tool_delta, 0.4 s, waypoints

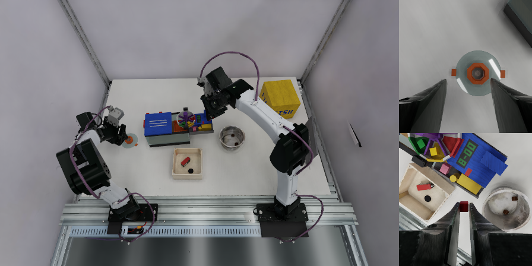R 26 760 531, -43 84 33, 79 17 59, 11. L -389 892 528, 34 65 67, 87 5 -49, 57. Camera 966, -2 86 51, 100 2 0

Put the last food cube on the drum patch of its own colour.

R555466544517523442489 L485513515494502500501
